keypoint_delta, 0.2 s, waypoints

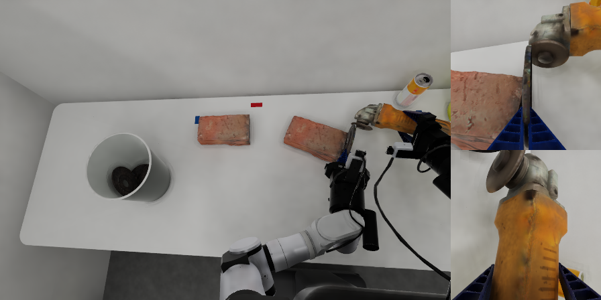R 425 820 336, -27 55 79, -1 -82 57, 66. L 260 849 258, 24 37 90, 96 1 -27, 6. Camera 924, -15 94 31, 99 16 0

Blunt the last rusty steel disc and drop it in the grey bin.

R497499504497478511498553467 L496503501490502501503501497
